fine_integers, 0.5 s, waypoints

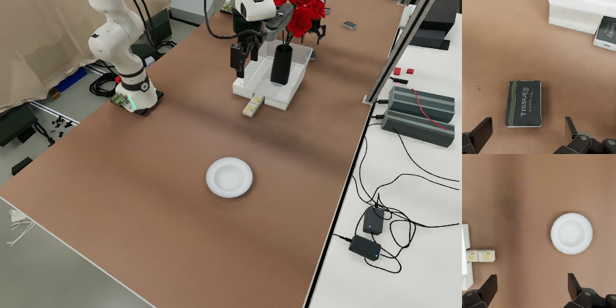R 586 -579 426, 3 -1 -100, 0 -100 1, 88. L 579 260 58, 19 -54 -82, -93 -37 3, 88. Camera 855 -1141 872, -30 50 -81, 87 49 -2
58599,-57902,42634,31358,79,449,8835,57859,25973,5758,22437,-15025,6726,8819

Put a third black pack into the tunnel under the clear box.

58599,-57902,42637,31358,78,450,8829,59500,25454,5110,22625,-14959,7068,8860
